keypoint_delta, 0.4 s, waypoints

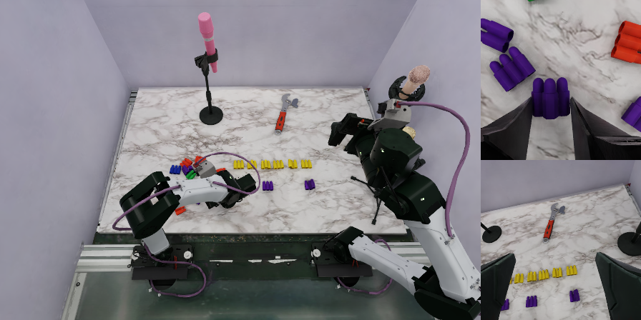R 291 544 420, 3 15 99, 98 18 -6, 87. L -106 905 383, -46 71 54, 78 3 62, 38. Camera 947, 0 86 51, 100 0 0

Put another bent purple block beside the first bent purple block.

R500500500500500500500500500 L631468505547499508560503552
